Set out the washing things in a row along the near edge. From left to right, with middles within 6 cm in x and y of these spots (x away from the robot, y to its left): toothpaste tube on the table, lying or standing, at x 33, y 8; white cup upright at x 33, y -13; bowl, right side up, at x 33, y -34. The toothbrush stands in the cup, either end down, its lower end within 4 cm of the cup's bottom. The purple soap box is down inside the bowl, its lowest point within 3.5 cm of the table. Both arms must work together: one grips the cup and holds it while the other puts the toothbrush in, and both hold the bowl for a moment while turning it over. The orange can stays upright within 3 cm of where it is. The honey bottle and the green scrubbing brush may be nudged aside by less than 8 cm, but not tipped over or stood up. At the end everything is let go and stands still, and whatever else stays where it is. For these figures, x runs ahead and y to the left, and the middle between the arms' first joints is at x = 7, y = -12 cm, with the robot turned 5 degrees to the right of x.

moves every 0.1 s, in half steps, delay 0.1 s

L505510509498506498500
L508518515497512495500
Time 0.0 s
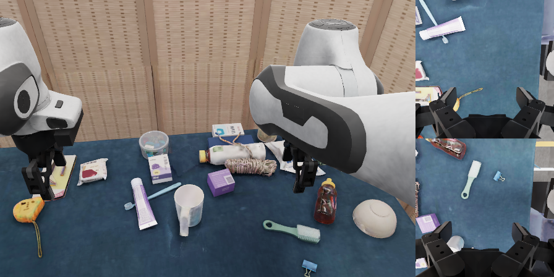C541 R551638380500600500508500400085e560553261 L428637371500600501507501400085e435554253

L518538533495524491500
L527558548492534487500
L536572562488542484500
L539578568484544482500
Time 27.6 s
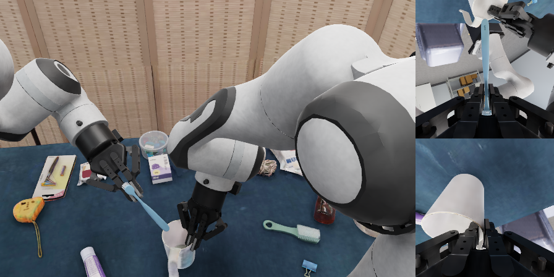C541 R497683364471585456586502449007e550547312 L470638365564542435577463552006e431547307

R499496492 L504498486495496505494
R501498496 L504498484495496505494
L504498484495498505494
L504498484495498505494
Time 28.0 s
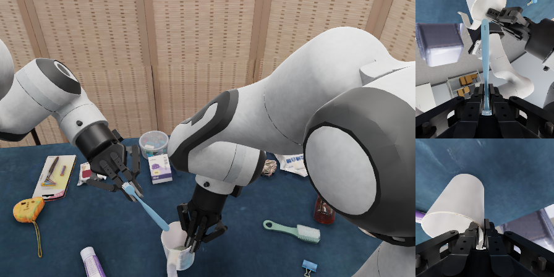C541 R497682363470586458585504448007e550547309 L470638365564542435577463552006e431547307

L504498486495498505494
R498502502 L504498486497496506494
R498502502 L504498486497496506494
L504498486497496506494
L504498486497498506494
L504498486497498506494
L504498486497498506494
L502498488497496506494
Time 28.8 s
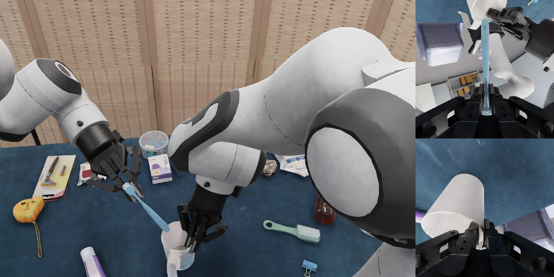C541 R497682362470586458585504448007e551547309 L470638364563542435577464552006e431547307

L502498488497496506494
L502498488497496506494
L502498488497496506494
L502498488497496506494
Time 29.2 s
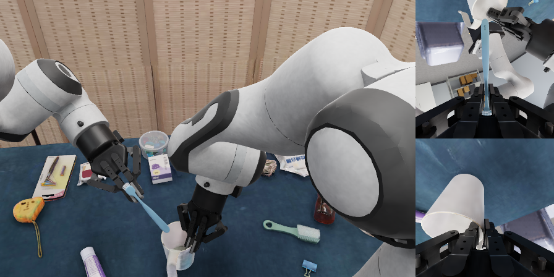C541 R497682362470586458585504448007e551547309 L470639364563542435577464552006e431547307

L501498490
L501496490
L501496490
L501496490
L501496490
L501498490
L501498490
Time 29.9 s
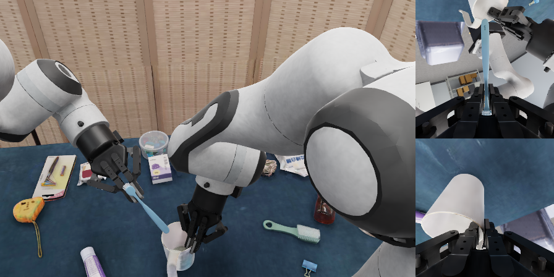C541 R497682362470586458585504448007e550547309 L470638364563542435577465553006e431547307

L501500494
L501500496
hold
hold
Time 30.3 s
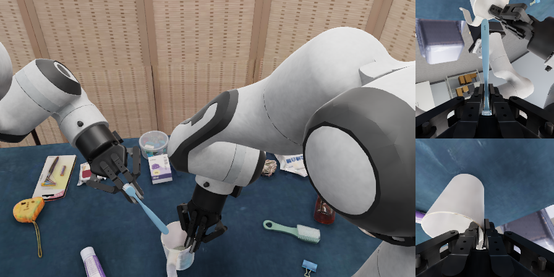C541 R497682363470586458585504448007e550547309 L471638363563542435577466554006e431547306

hold
hold
hold
hold
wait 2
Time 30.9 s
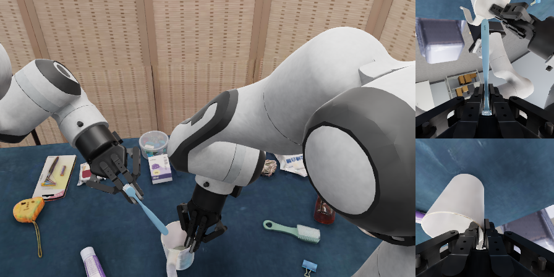C541 R497682363470586458585504448007e550547309 L471638363563542435577467554006e431547305

hold
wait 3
L504512503500502498494
L507524507499502496494
L517552510497504495494
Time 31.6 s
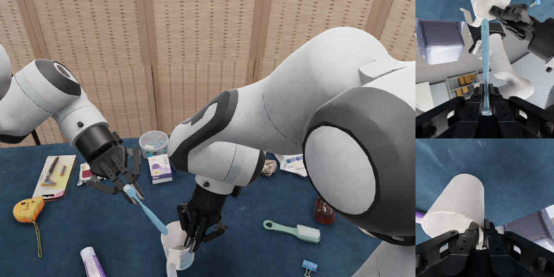C541 R497682363470586458585504448007e550547309 L471638363563542435577467554006e431547305

L524576516497504493494
L528592518495506491494
L532600519497506492494
L532604519497506492494
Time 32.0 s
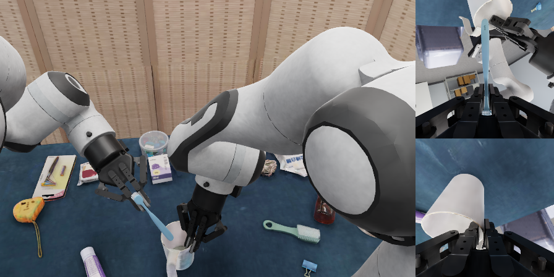C541 R497682363470586458585504448007e550547309 L474647364564542435577467555006e432548311

L528590516499506494494
L524574514501506494494
L520560515501506494494
L518550515501506494494
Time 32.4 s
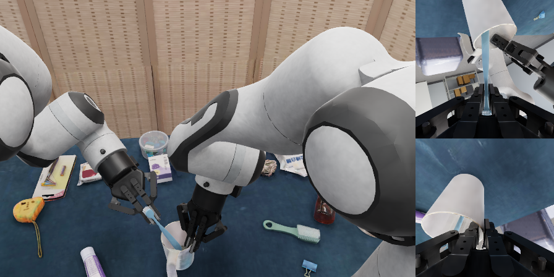C541 R497682363470586458585504448007e550547309 L478659365564540435577468555006e434551320

L516546516503506494494
L514544516503506494494
L514540516503506494494
L512532516501506494494
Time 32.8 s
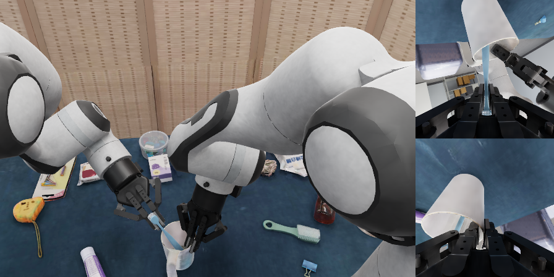C541 R497682363470586458585504448007e550547309 L480665365564540435577468555006e435553324

L510526516501506494494
L508520515503506494532
L506516515503506494532
L504512515503506494529
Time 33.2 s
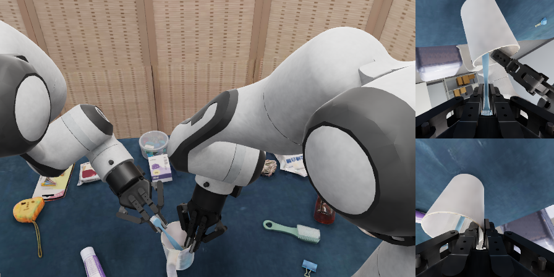C541 R497682363470586458585504448007e550547309 L480667366564540435577468556012e435554326

L504512513503506494521
L497508522503506494512
L488502531503506494500
R500502500 L468488542503506494500
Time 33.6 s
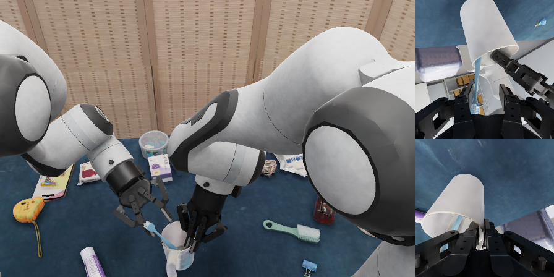C541 R497682363470586458585504448007e550547309 L480667366564540435577467555038e435554326

R502502498500496500494 L449476549501506494500
L452478540499508496500
R503510492500484500494 L449474515499510496500
R506516489502474500494 L454474494496510497500
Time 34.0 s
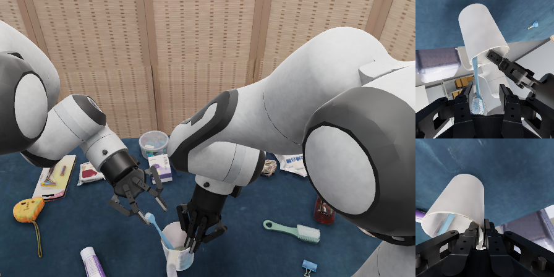C541 R497682362470585457586504449007e550547310 L476663372566541437575465556038e434554326

R505516491502474500494 L464478485496510497500
R509524491500468498494 L472482486498510498500
R511528493501466496494 L478486487500510498500
R510526497501472496494 L482490487500510498500
